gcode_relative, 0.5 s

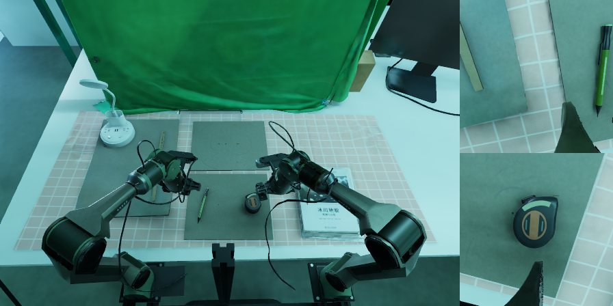R 235 -120 130, 11 8 -99, 29 -96 -4, 84. L 240 180 130, 14 -5 -99, -18 -98 2, 34. Camera -135 33 908, 56 -1 -83, 1 -100 1

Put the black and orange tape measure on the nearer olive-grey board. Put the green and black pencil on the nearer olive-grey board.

T1 G91 G1 X-1.7 Y-28.3 Z17.3 A1.6 B-2.8 C-0.1 S84.8
T2 G91 G1 X-2.0 Y29.1 Z19.0 A-1.1 B-3.3 C-0.2 S34.0
